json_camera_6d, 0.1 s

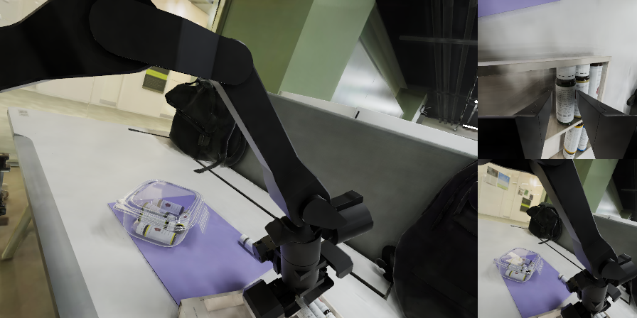R 108 260 414, 12 87 48, 87 -32 37, 30. Camera 318, 34 -91 -23
{"arm": {"position": [0.108, 0.260, 0.414], "rotation": [-0.474, -0.378, 0.796, 0.873, -0.322, 0.367], "gripper": 0.030}}

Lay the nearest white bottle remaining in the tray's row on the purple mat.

{"arm": {"position": [0.108, 0.260, 0.414], "rotation": [-0.473, -0.377, 0.796, 0.873, -0.322, 0.366], "gripper": 0.032}}
